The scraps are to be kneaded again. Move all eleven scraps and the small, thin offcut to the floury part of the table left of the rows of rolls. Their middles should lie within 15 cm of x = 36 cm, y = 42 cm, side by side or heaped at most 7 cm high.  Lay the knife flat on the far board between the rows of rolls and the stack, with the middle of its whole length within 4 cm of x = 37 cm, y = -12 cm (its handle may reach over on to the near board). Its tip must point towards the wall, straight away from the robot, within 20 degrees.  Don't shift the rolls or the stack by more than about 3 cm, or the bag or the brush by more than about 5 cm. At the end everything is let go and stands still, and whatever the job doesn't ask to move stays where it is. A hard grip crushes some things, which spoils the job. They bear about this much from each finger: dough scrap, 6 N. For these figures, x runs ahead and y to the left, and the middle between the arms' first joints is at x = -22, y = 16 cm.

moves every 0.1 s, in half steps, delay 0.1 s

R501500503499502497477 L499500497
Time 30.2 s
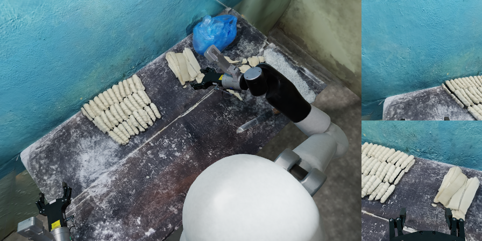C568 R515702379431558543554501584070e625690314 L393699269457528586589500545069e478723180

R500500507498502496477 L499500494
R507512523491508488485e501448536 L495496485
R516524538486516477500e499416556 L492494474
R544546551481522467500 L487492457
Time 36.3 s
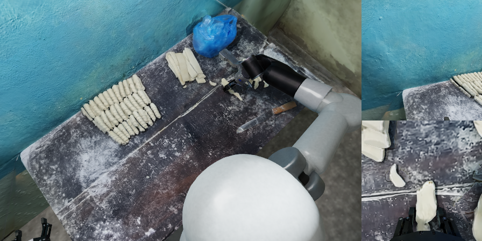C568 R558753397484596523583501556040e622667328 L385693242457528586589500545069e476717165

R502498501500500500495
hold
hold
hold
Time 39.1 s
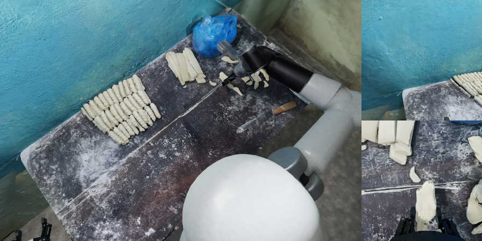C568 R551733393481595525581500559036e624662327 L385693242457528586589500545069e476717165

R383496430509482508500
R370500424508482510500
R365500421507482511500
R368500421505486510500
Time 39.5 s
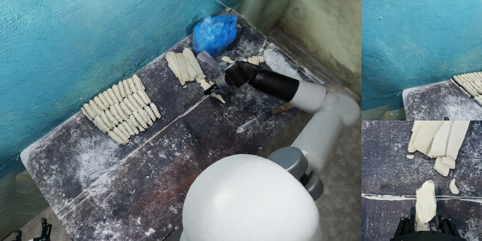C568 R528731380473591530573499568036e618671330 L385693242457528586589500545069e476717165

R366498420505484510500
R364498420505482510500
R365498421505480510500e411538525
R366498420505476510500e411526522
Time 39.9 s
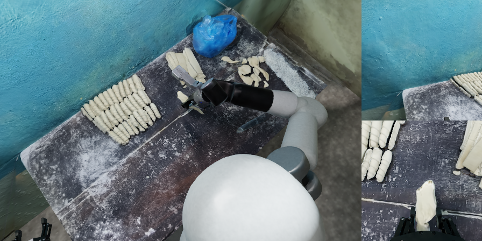C568 R502732365465588531566500575036e602685334 L385693242457528586589500545069e476717165

R370494424507474511500
R369496423507476511500
R371500420504476509500
R371500420502478508500e396506504
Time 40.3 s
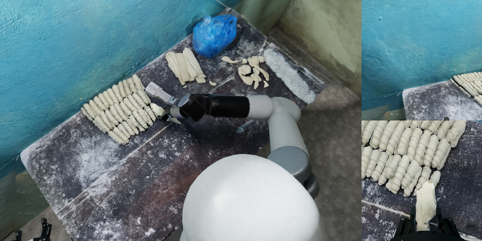C568 R475731350453583529552500585036e583691337 L385693242457528586589500545069e476717165

R371500420503482507500e391494501
R372496426504482505500
R371496420500484504500
R372498421501486503500
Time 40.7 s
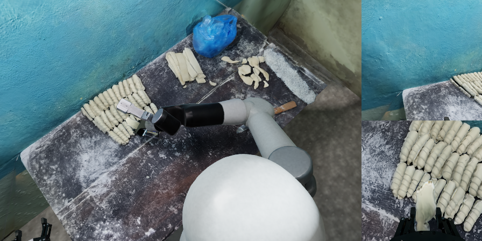C568 R449731335446581524541500591036e560692335 L385693242457528586589500545069e476717165

R372498418500488500500
R373498419498490499500
R382504425498492499500e388462445
R392514431499494497500e397456439
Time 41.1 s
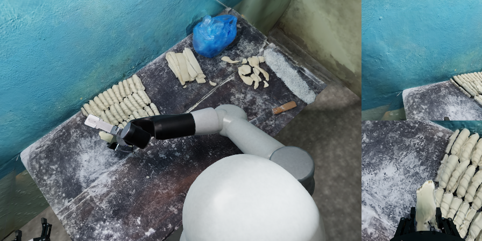C568 R423732320445581520535501594036e537690326 L385693242457528586589500545069e476717165

R422540454
R450566467
R481582486
R495582492
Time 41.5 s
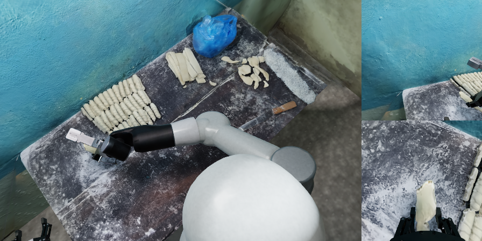C568 R409741312444581519533500594036e523686316 L385693242457528586589500545069e476717165

R502558497
R504534498
R500514496499500497508
R501508498499500497508
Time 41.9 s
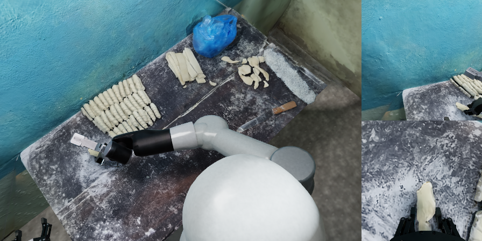C568 R408751311445581519533500594036e522688313 L385693242457528586589500545069e476717165

R499502497500500500506
hold
Re499492506
Re499492506
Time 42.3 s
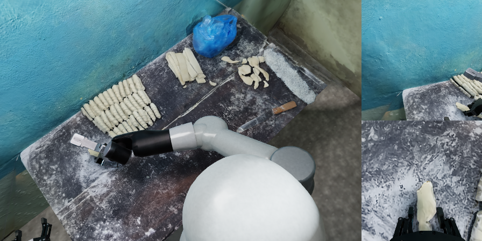C568 R408751311446582519533500594043e522688312 L385693242457528586589500545069e476717165

hold
R503502502
hold
hold
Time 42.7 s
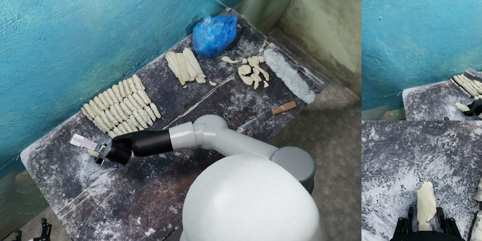C568 R408751311445582519533500594043e522687313 L385693242457528586589500545069e476717165

hold
hold
hold
hold
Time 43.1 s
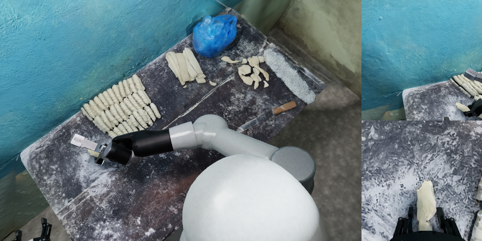C568 R409751311446582519533500594043e522687313 L385693242457528586589500545069e476717165

hold
R500490500
R500480500
R502448504
R507422507
R528420527
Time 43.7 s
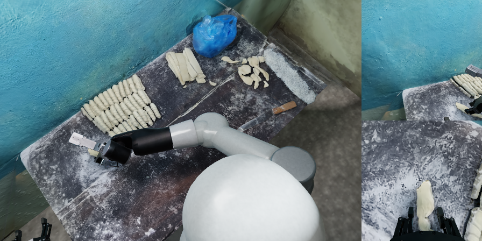C568 R410745311446582519533500594043e523686316 L385693242457528586589500545069e476717165

R551430543499504502500
R581462571500508500500
R597486579500506500500
R612504588499508497500
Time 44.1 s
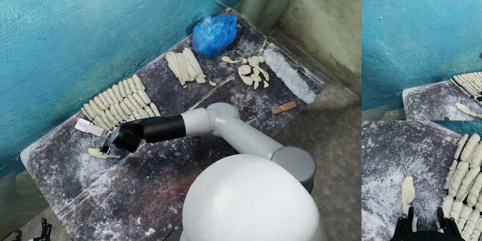C568 R422733321446582521536500593043e534685326 L385693242457528586589500545069e476717165

R614502589498508499500
R616502590498508499500
R617504591498510499500
R616502590499510497500
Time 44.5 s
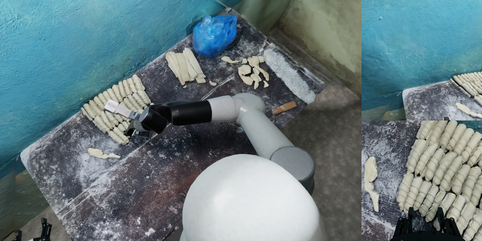C568 R445733339448582523541500591043e557687337 L385693242457528586589500545069e476717165

R617502589499508497500
R614502589500508500500
R617502591501510498500
R620502591501510498500
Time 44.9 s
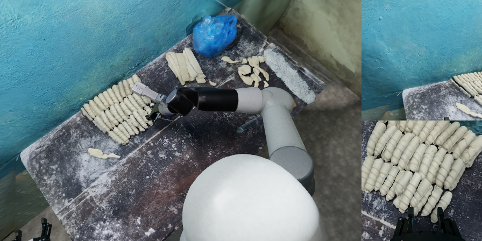C568 R468733356450583525546501589043e580683341 L385693242457528586589500545069e476717165

R617500591501508498500
R620504591499508497500
R618502590499510497500
R622502592499510497500
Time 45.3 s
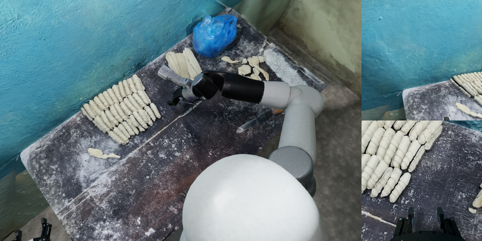C568 R491733374451583527550501587043e600675339 L385693242457528586589500545069e476717165

R621500594501510498500
R621500594501512498500
R620502588499510497500
R620504588499510497500
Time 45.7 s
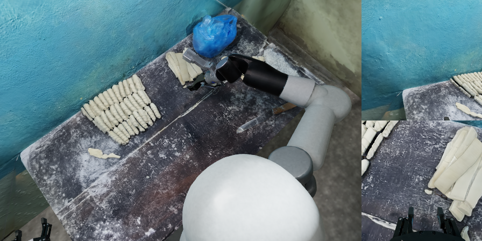C568 R515733392453583529554501584043e614667335 L385693242457528586589500545069e476717165

R620502591499510497500
R621500589499510497500
R617498589501510498500
R617500589501510498500
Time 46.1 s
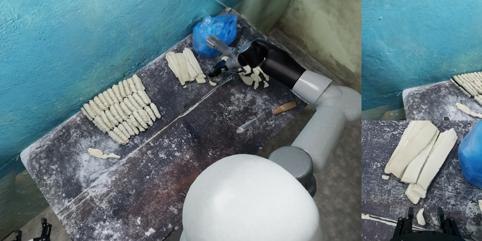C568 R539733410456584531559500581043e619663331 L385693242457528586589500545069e476717165

R615500588498510499500
R604506579498510499500
R586514570500508500500
R554534545
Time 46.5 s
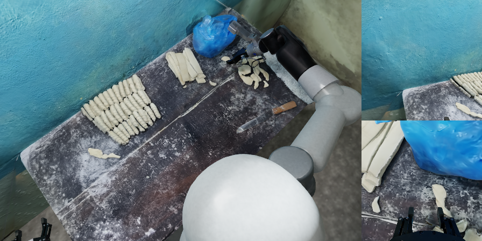C568 R562734427459585534564500577043e618663332 L385693242457528586589500545069e476717165

R533550527e474534512
R511544509e481530507
R501534498
R497516498
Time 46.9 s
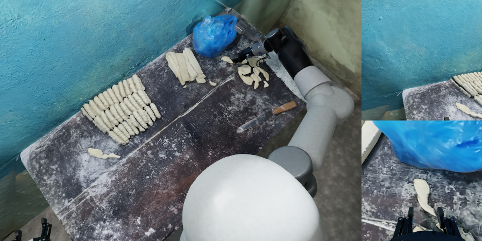C568 R569741432460585535565500576043e614668334 L385693242457528586589500545069e476717165

R497506498
R497504498
R497502498
R497502498
R497502498
R497502498
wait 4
R494512506
R488524509
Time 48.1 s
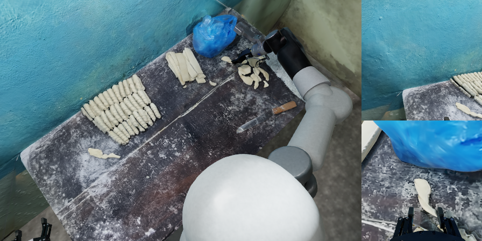C568 R568743432460585534565500576043e613669335 L385693242457528586589500545069e476717165

R481532512
R482538515
R483532513
R486526510
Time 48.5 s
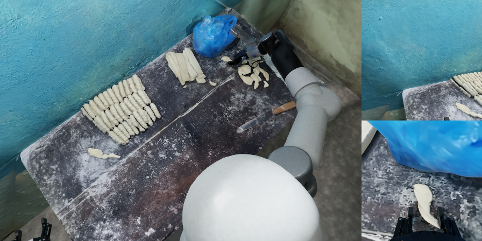C568 R565749435459585534565500576043e608673337 L385693242457528586589500545069e476717165

R493514507
R495508504
R501502503500500500495
R502502501500500500495
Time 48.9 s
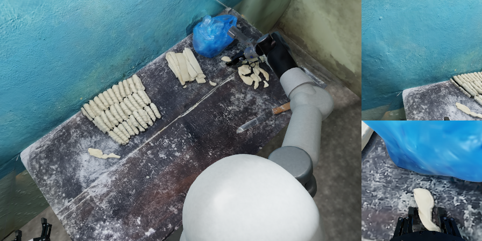C568 R563752436459585534565501576042e604674338 L385693242457528586589500545069e476717165

R502500501501500498495
R502500501501500498495
R502500501500500500495
R504500500500500500495
